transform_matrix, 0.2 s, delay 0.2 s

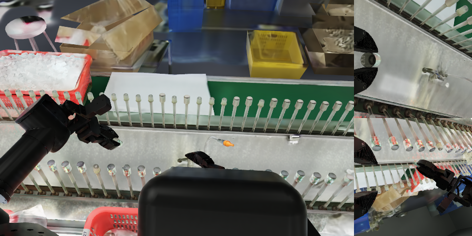R 382 23 389, 72 60 -36, 52 -11 85, 44. L 552 288 251, 26 -47 -84, -93 -37 -8, 26. Camera -48 37 1063, 67 3 -75, 5 -100 0
right matrix: -0.467 0.518 0.717 0.382 0.792 -0.114 0.599 0.023 0.392 0.848 -0.357 0.389; gripper: 0.044
left matrix: 0.268 -0.927 0.262 0.552 -0.802 -0.366 -0.473 0.288 0.534 -0.083 -0.841 0.251; gripper: 0.026

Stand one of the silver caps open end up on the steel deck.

right matrix: -0.467 0.518 0.717 0.382 0.792 -0.116 0.599 0.023 0.394 0.847 -0.356 0.389
left matrix: 0.206 -0.972 0.113 0.538 -0.938 -0.229 -0.260 0.313 0.279 -0.053 -0.959 0.201; gripper: 0.015
